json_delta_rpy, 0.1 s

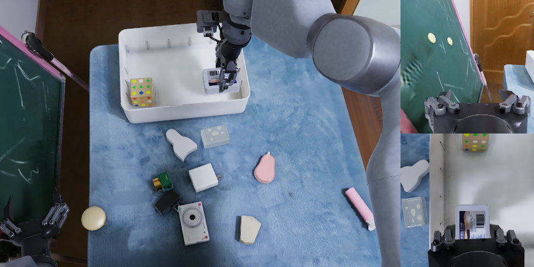R 644 -283 71, 5 14 -99, 94 -33 0, 60. L 535 219 132, 94 -13 -30, -14 -99 0, 90. Camera 127 22 1016, 39 -19 -90, -44 -90 0

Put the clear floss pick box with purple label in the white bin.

{"right": {"position": {"x": 0.1, "y": 0.1, "z": -7.9}, "grip": 0.21}}
